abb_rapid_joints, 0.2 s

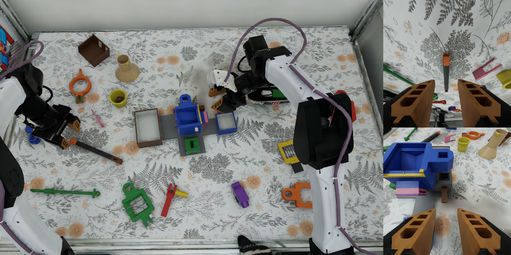R joints 13 140 115 -58 -49 -82, 453 -67 57, -10 76 -65, 99 13 1, 35. L joints 12 115 87 -71 12 -52, 341 341 62, -10 -25 -96, 92 -40 1, 36. Camera 5 -2 845, 42 0 -91, -1 -100 -1
T_ROB_R: MoveAbsJ [13.3,140.3,115.4,-57.8,-49.2,-81.9], vmax, fine, tool0;
T_ROB_R: g_MoveTo 35.4;
T_ROB_L: MoveAbsJ [11.7,115.4,87.2,-71.0,11.7,-52.4], vmax, fine, tool0;
T_ROB_L: g_MoveTo 36.3;

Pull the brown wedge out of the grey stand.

T_ROB_R: MoveAbsJ [14.0,140.9,115.5,-57.4,-49.2,-81.4], vmax, fine, tool0;
T_ROB_R: g_MoveTo 34.8;
T_ROB_L: MoveAbsJ [11.6,115.3,87.3,-70.9,11.1,-52.6], vmax, fine, tool0;
T_ROB_L: g_MoveTo 36.1;
